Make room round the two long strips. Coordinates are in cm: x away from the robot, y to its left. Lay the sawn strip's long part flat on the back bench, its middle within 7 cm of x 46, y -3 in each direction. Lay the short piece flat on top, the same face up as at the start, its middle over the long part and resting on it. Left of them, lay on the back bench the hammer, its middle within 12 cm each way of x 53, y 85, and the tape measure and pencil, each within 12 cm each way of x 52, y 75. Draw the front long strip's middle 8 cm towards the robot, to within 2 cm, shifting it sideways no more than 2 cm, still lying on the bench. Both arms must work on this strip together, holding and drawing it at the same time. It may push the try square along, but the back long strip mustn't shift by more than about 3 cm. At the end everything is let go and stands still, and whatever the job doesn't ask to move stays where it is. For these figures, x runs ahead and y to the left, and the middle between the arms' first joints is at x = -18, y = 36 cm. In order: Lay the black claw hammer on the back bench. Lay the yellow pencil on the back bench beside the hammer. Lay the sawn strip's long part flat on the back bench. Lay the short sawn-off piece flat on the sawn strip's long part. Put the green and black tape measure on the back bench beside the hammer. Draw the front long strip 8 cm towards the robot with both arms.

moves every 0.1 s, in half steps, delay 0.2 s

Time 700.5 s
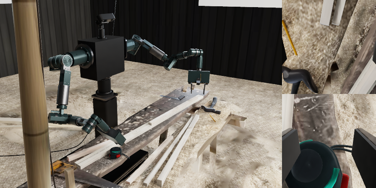C519 R469695597539579547575503433046e389667623 L603661721496597478402500520079e567616808

R357504489489512507500e414518540
R366500494488510508500e418510538
R381496499488508511500e427504530
R395494500488506511500e438500527
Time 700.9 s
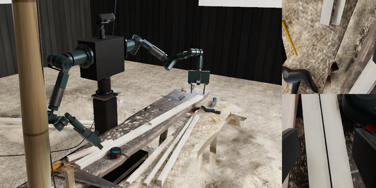C519 R438696594541583538568501426046e370672632 L603661721496597478402500520079e567616808

R417494503492502509500e451498521
R441496505494502508500e463496516
R467496501496502505500e479498509
R486500501e492500504
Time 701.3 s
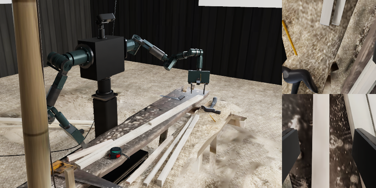C519 R418695595536588531565500424046e358672637 L603661721496597478402500520079e567616808

hold
hold
hold
hold
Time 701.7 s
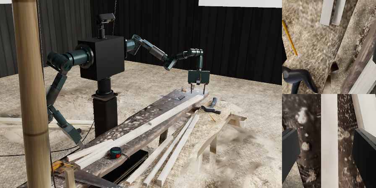C519 R415694595535589530565500424046e356672639 L603661721496597478402500520079e567616808

R513528506e500504516
R536582522e501512545
R537590531500498500500e501512551
R518544523e502506525
R504508508
hold
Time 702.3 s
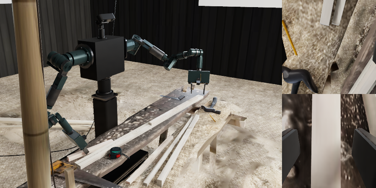C519 R420707599535589530565500424046e356674645 L603661721496597478402500520079e567616808

hold
hold
R500500500500500500460
R500500500500500500460
R500500500500500500476
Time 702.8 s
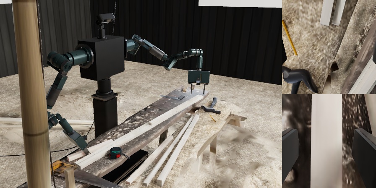C519 R420708599535589530565500424035e356674646 L603661721496597478402500520079e567616808

R498500499500500500478
R500500500500500500478
R500500500500500500478
R500464500503498500490
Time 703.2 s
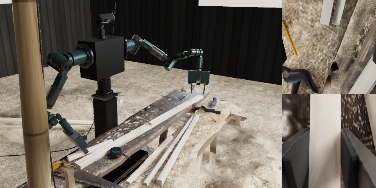C519 R420708599535589530565500424023e356674644 L603661721496597478402500520079e567616808

R500428500
R521416494498484499490
R539418494496468499490
R526452494497480500490
R508488494
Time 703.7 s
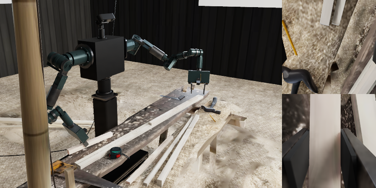C519 R423694599532589534572501430023e359673637 L603661721496597478402500520079e567616808

hold
hold
hold
R507500495498502499490e506502500
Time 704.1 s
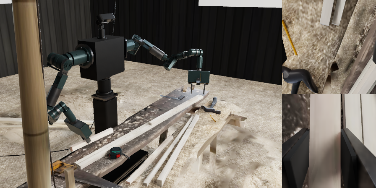C519 R425690598530589534576500434023e363671631 L603661721496597478402500520079e567616808

R524504478501506496490e524502497
R543508458504512493490e549504492
R565512442505516491490e571502487
R584516435505516491490e591498482
R602518432506516490490e608490481
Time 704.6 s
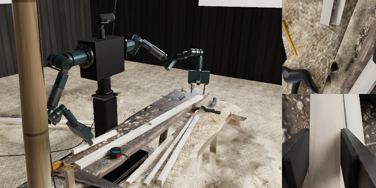C519 R433692590536587533570499428023e373671629 L603661721496597478402500520079e567616808

R619518436509514489490e625478480
R635514449509508492490e634464477
R651508467510500495490e639450478
R657498488508492496490e637434480
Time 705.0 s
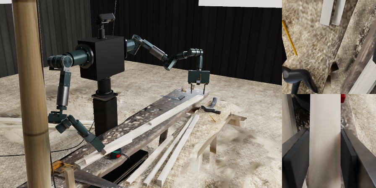C519 R454696577544584533562499422023e393667626 L603661721496597478402500520079e567616808

R658490508506486500490e632422486
R659472522502478501490e627410486
R648460539497472503490e613404493
R632456548493470505490e599402500
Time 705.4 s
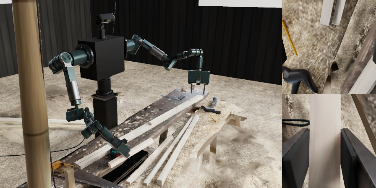C519 R486697575541582540567502426023e421653622 L603661721496597478402500520079e567616808

R616446551489470504490e584406506
R592448546489472504490e566416509
R570452538489476504490e550426506
R549464531490480502490e535446508
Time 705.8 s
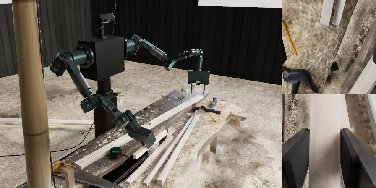C519 R512688585528586543582502442023e441634622 L603661721496597478402500520079e567616808

R529478519494488500490e519468505
R510490506e506488502
hold
hold
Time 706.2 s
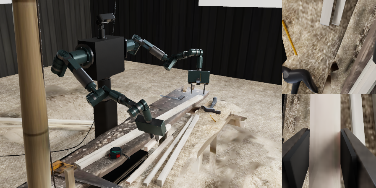C519 R521682590522589541588500453023e448623623 L603661721496597478402500520079e567616808

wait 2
R501534498e495504496
R501598498e486512488
R497608503e485514487
R495552503e492508494
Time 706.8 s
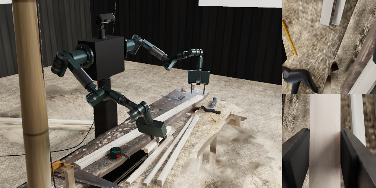C519 R522688589522589540588499453023e448623622 L603661721496597478402500520079e567616808

R497508500
hold
hold
hold
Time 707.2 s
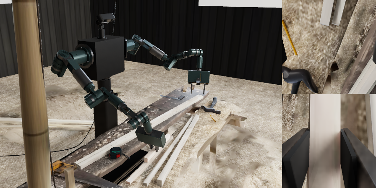C519 R521699590521589540588500453023e446625621 L603661721496597478402500520079e567616808

hold
R500500500500500500540
R500500500500500500540
R500500500500500500540
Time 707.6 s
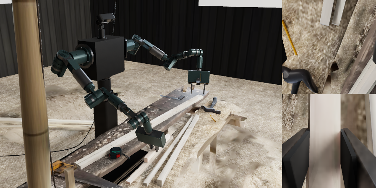C519 R521699590521589540588500453034e446625621 L603661721496597478402500520079e567616808

R502500501500500500520
R500500500500500500509
hold
hold
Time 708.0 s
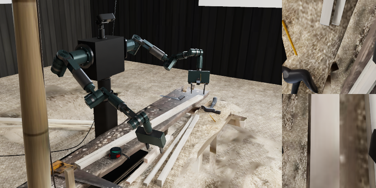C519 R521699590521589540588500453079e446625621 L603661721496597478402500520079e567616808

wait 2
R500464500
R500428500
R483418501484498507500
R463420503470496514500
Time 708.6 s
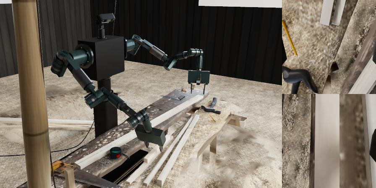C519 R521691590522589541588500453080e447627624 L603661721496597478402500520079e567616808

R448424509467494514500
R433424511467494514500
R461458506481498507500
R496492502
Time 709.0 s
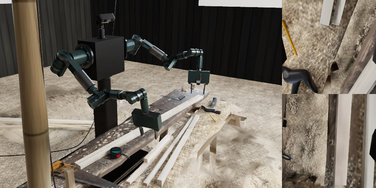C519 R511675590511597522590500456080e448632631 L603661721496597478402500520079e567616808

hold
hold
hold
R491506495499502502500e493510496
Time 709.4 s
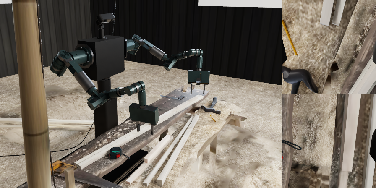C519 R508672592509598517590499457080e446636634 L603661721496597478402500520079e567616808

R465522483496506502500e469536490
R431540473492510501500e439568482
R403552473487512502500e409588478
R384558489486506507500e387594478
R376560511485500508500e371590483
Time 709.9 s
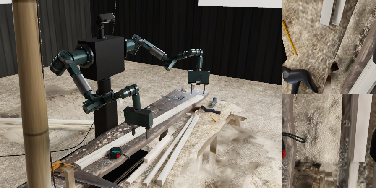C519 R499677587510599512587497452080e437644631 L603661721496597478402500520079e567616808

R378558530485494511500e367576487
R388550546490488512500e376558492
R410536545494488510500e400538494
R446522530496492507500e440520497
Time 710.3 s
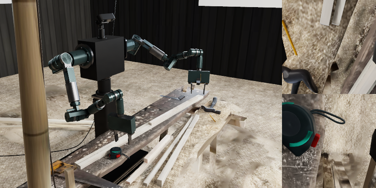C519 R471689593504600502589498455080e411662628 L603661721496597478402500520079e567616808

R480510512e476508501
R496502502
hold
hold
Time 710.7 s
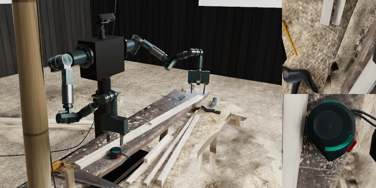C519 R464692597500600501591501458080e400666627 L603661721496597478402500520079e567616808

hold
R503526497500496500500e490506505
R508578494500488500500e474514515
R503588497500488500500e470516517
R497544500e484508510
R497510500
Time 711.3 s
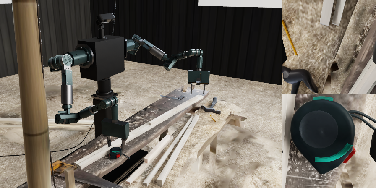C519 R465704596500600500593500463080e398668629 L603661721496597478402500520079e567616808

hold
hold
hold
R500500500500500500460
R500500500500500500460
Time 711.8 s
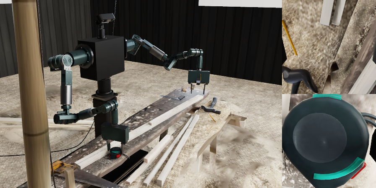C519 R465705596500600500593500464080e396668630 L603661721496597478402500520079e567616808

R500500500500500500460
R500500500500500500460
R500500500500500500460
R500464500
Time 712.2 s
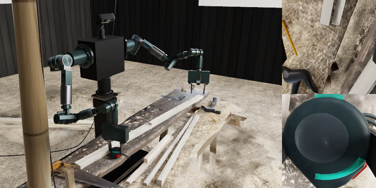C519 R465705596500600500593500464064e396668630 L603661721496597478402500520079e567616808

R500428500
R509416518500494500490
R516416534500490500490
R513452522498494499490
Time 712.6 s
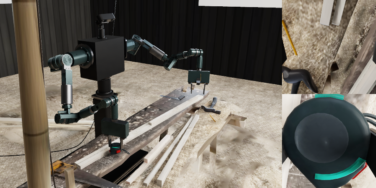C519 R465696597499600500594501465064e399667628 L603661721496597478402500520079e567616808

R505490504
hold
hold
R508502509e506500502
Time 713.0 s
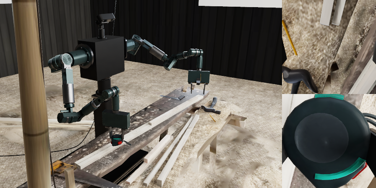C519 R466687601500600501595501469064e403664626 L603661721496597478402500520079e567616808

R527510536504500501490e515500513
R548520570510500501490e529500525
R567524604510502501490e539500538
R580526635510500503490e549496547
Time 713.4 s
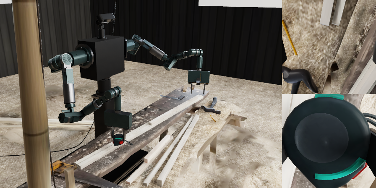C519 R470689606499600502595502468064e406664628 L603661721496597478402500520079e567616808

R586524664510498503490e557492553
R584516683509498502490e559488560
R573510695505496504490e562484566
R561504698e562478566
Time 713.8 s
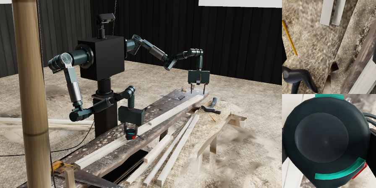C519 R487695637497599510594506467064e416663638 L603661721496597478402500520079e567616808

R548498695497496500490e556474563
R532494679493496499490e552472559
R518492662490496497490e546470557
R510492634490498497490e538472548
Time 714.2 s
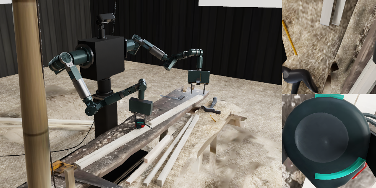C519 R500696682495600508594507468064e429658653 L603661721496597478402500520079e567616808

R506494605491498495490e530476541
R502496575492498494490e520482530
R498498543e513490516
R498498514e505494507
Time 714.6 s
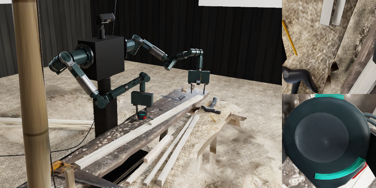C519 R502695706499600501595501468064e436653661 L603661721496597478402500520079e567616808

hold
hold
hold
hold
